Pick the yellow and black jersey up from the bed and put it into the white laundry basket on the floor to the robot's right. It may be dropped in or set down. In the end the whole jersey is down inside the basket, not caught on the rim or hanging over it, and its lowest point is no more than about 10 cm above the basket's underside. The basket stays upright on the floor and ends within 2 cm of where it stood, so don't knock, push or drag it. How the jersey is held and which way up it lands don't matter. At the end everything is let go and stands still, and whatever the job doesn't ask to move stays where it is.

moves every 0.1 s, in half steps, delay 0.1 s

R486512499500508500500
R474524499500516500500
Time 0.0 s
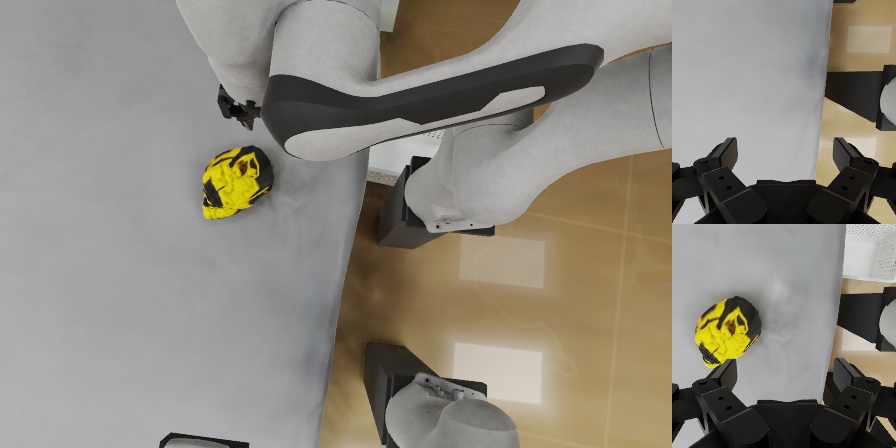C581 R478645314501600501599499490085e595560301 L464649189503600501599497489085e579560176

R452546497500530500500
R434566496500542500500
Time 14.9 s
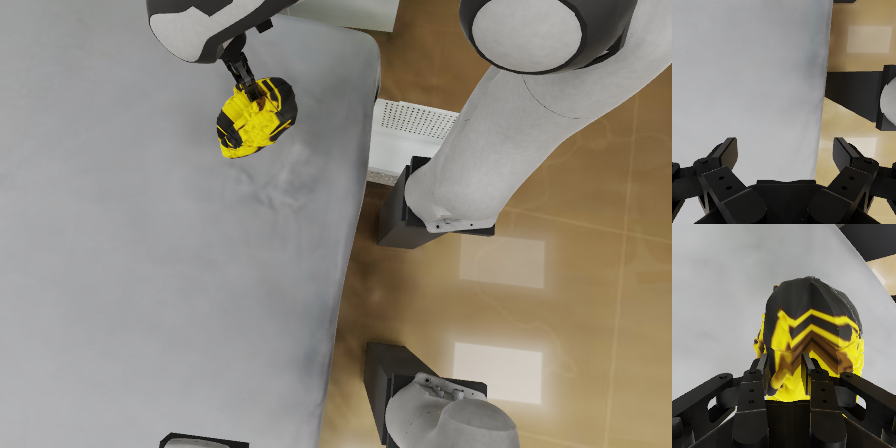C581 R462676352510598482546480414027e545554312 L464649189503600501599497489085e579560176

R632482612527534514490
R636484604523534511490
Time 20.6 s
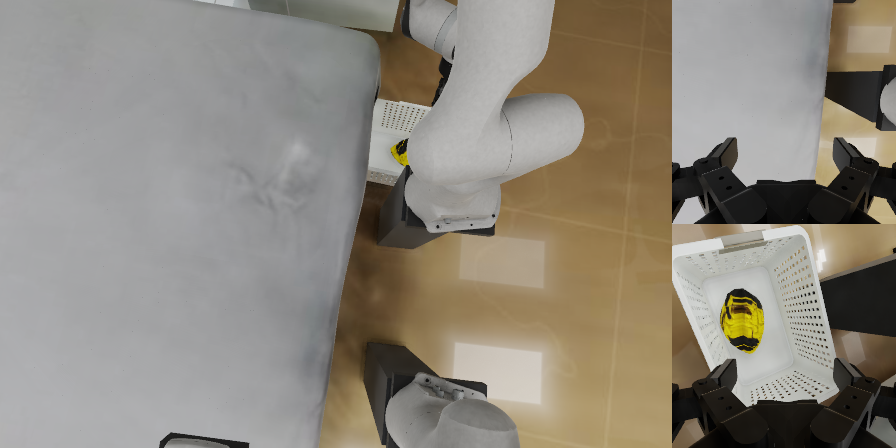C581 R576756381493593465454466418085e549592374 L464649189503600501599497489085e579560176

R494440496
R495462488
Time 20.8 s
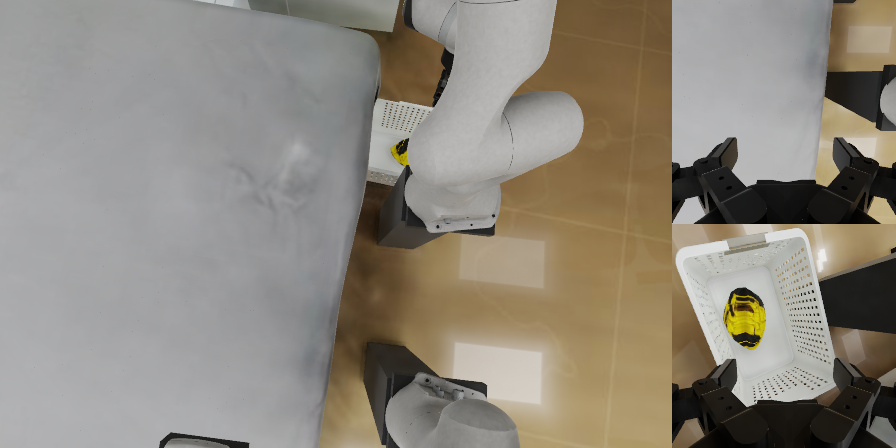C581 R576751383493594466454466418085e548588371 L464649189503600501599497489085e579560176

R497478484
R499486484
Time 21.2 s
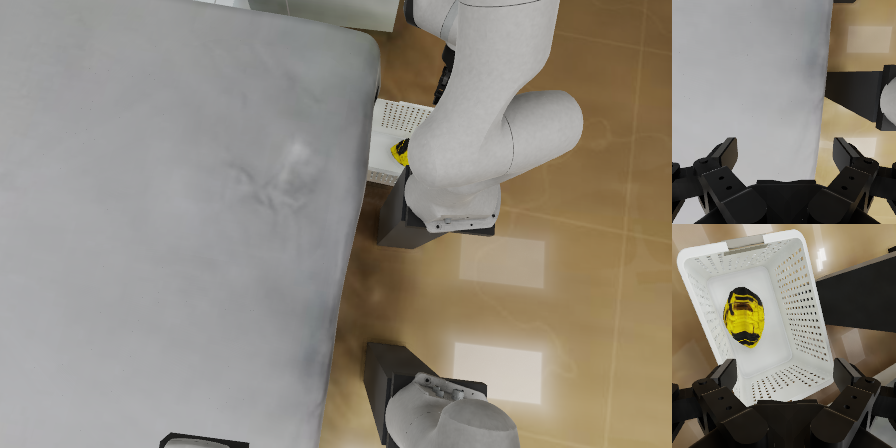C581 R576749382492594465454466418085e548586369 L464649189503600501599497489085e579560176

R497488490
R496488494
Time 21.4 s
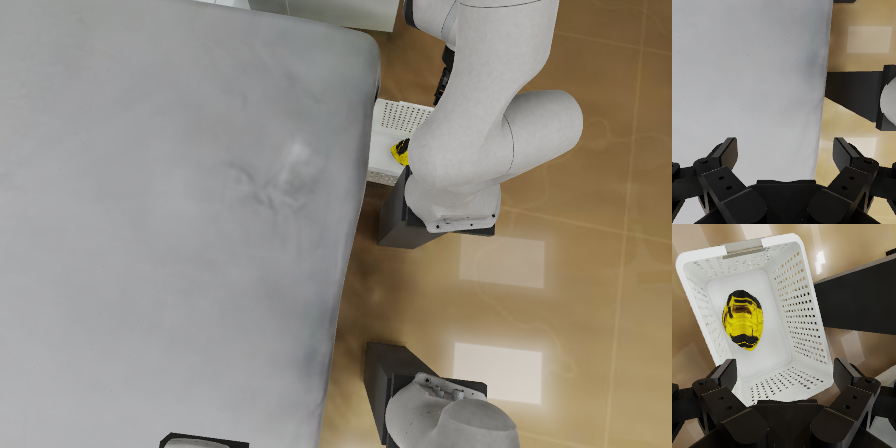C581 R576749382494593464454466418085e548586369 L464649189503600501599497489085e579560176

R498492498
R500494500
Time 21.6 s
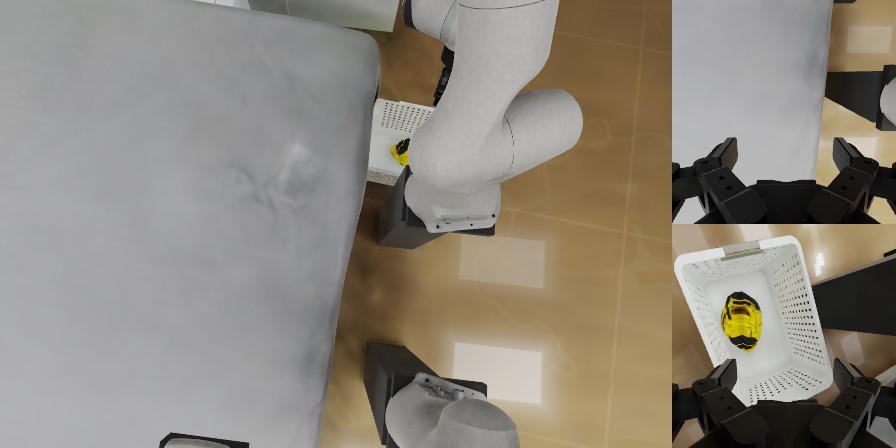C581 R576748381494593464453466418085e547585368 L464649189503600501599497489085e579560176

hold
hold
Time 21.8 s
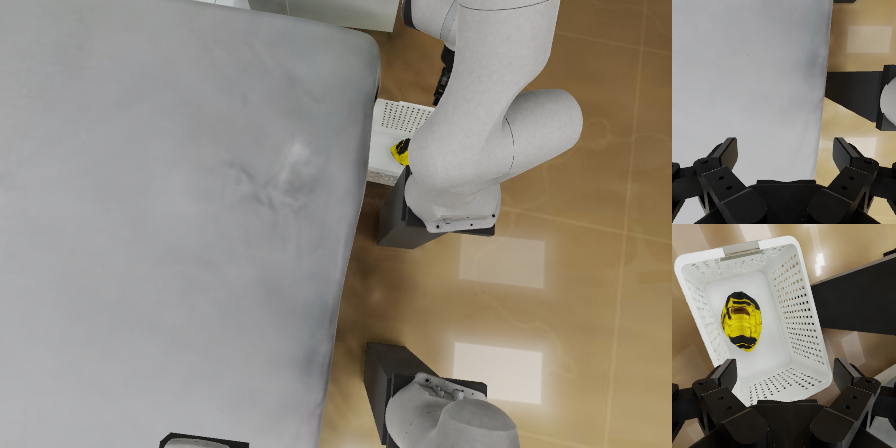C581 R575747381494593464453466418085e547584368 L464649189503600501599497489085e579560176

hold
R500504500
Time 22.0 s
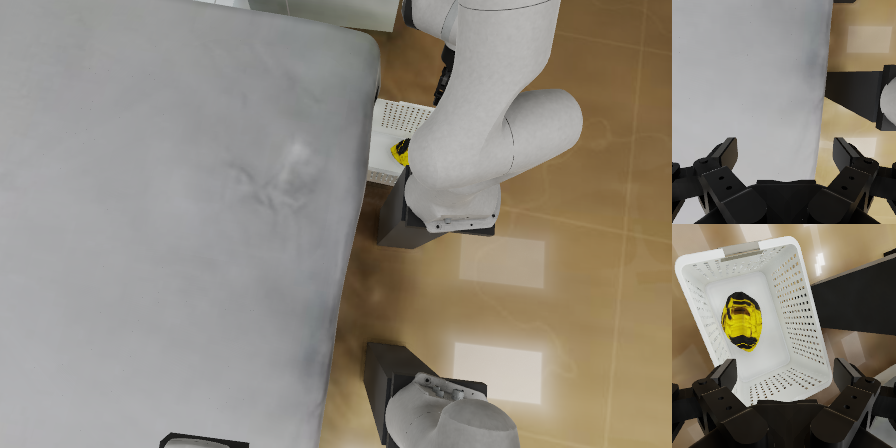C581 R576747381494593464453466418085e547584368 L464649189503600501599497489085e579560176

R500504500
R500504500
R500504500
R500504500
R500504500
R500504500
R500504500
R500504500
R500504500
R500504500
R500504500
hold
R502502502
R502502504
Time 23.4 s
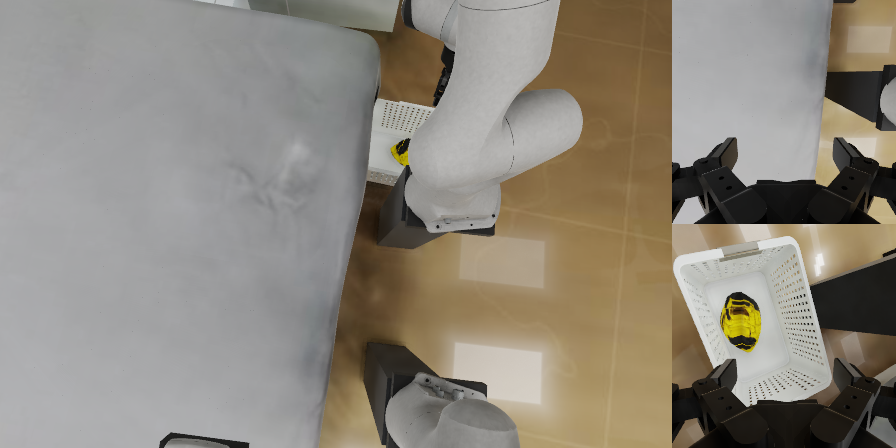C581 R575747380494593464453466419085e547584368 L464649189503600501599497489085e579560176

R502502504
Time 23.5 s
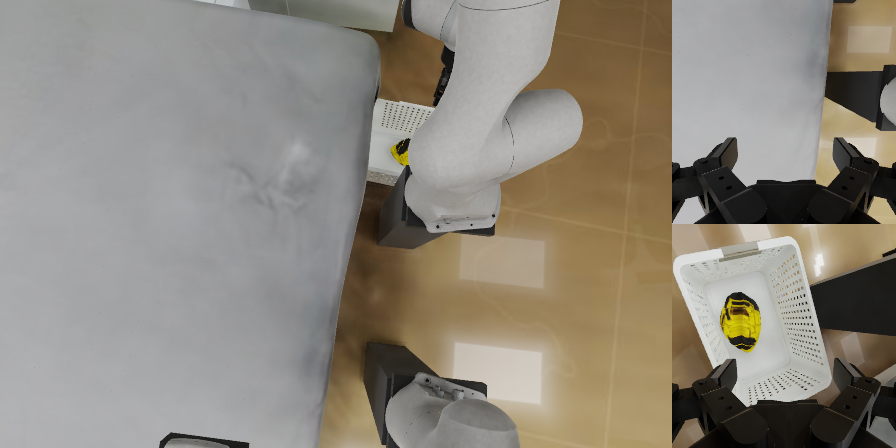C581 R575747380494593464453466419085e547584368 L464649189503600501599497489085e579560176

done
